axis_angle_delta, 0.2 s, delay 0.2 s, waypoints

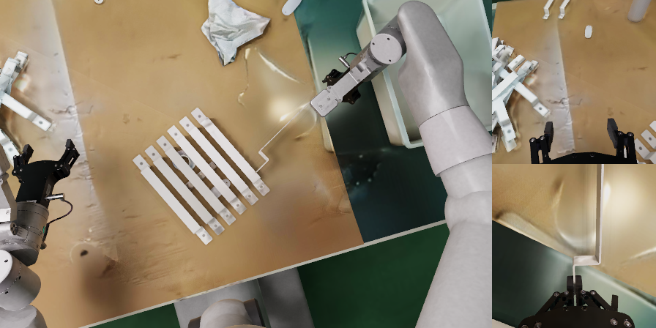R 444 -376 46, -12 22 -97, 87 48 0, 2. L 458 231 203, 80 -11 -60, -13 -99 0, 71. Camera 300 -80 874, 5 -6 -100, -27 -96 4

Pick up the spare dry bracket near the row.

right position: 3.0 -0.3 -0.5; rotation: -0.59 -0.44 0.68 5.3; gripper: 0.0
